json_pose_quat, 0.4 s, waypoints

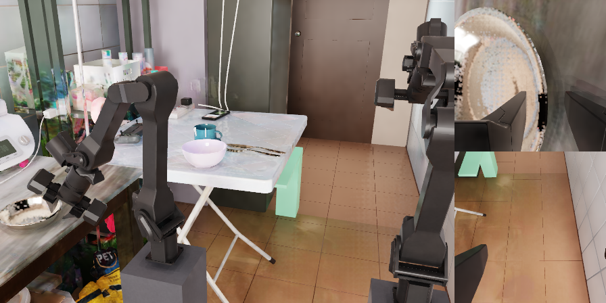R 358 -245 289, 77 1 -63, 1 -100 -1, 86. L 71 579 23, 14 62 -77, 27 -77 -57, 28. Camera -688 -111 531, 90 28 -34, 30 -95 0
{"right": {"position": [0.358, -0.245, 0.289], "rotation": [0.007, -0.904, -0.001, -0.428], "gripper": 0.086}, "left": {"position": [0.071, 0.579, 0.023], "rotation": [0.319, -0.935, -0.106, -0.110], "gripper": 0.028}}

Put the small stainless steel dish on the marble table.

{"right": {"rotation": [0.007, -0.904, -0.002, -0.428]}, "left": {"position": [0.064, 0.547, 0.082], "rotation": [0.322, -0.934, -0.106, -0.111], "gripper": 0.061}}
